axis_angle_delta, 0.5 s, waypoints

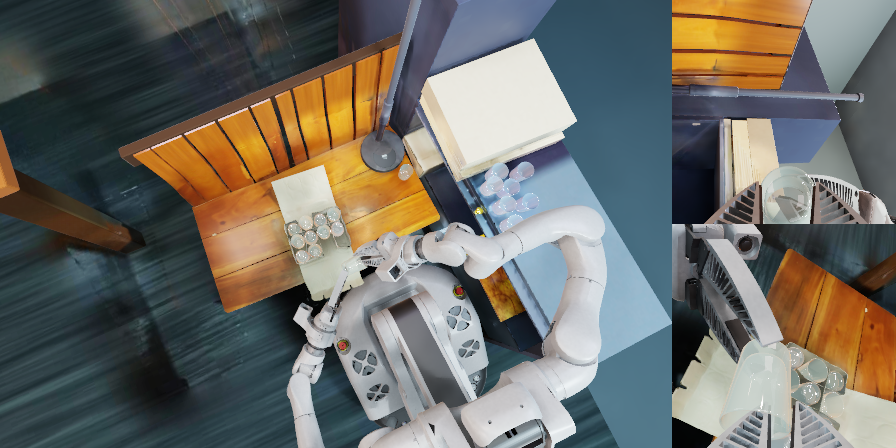R 411 77 307, 24 55 -80, 87 25 43, 15. L 384 136 276, 65 -68 33, -18 28 94, 36. Camera 356 179 1468, 14 -7 -99, -41 -91 0

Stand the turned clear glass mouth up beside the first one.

right position: 0.0 0.0 0.0; rotation: 0.27 0.06 -0.96 0.9; gripper: 0.0
left position: 0.0 0.0 -0.1; rotation: 0.98 -0.16 0.14 0.2; gripper: 3.1
